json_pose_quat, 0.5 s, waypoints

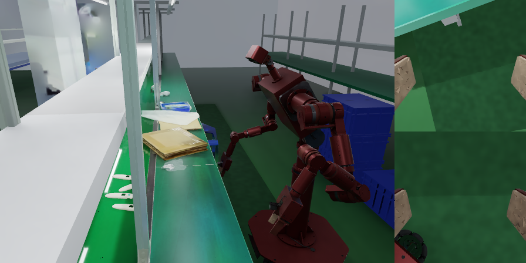R 434 -406 -272, 32 0 -95, 0 -100 0, 74. L 418 650 70, 47 3 -88, -23 -96 -15, 74. Base. Head 6 60. Camera 768 1514 762, -8 -94 -34, -100 8 0
{"right": {"position": [0.434, -0.406, -0.272], "rotation": [0.000, 0.986, 0.001, 0.165], "gripper": 0.074}, "left": {"position": [0.418, 0.650, 0.070], "rotation": [0.047, -0.961, 0.133, -0.237], "gripper": 0.074}, "base": [0.000, 0.000, 0.000], "head": [0.096, 1.051]}

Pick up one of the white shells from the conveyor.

{"left": {"position": [0.456, 0.619, 0.062], "rotation": [0.011, -0.961, 0.129, -0.245]}, "base": [0.000, 0.000, 0.003]}
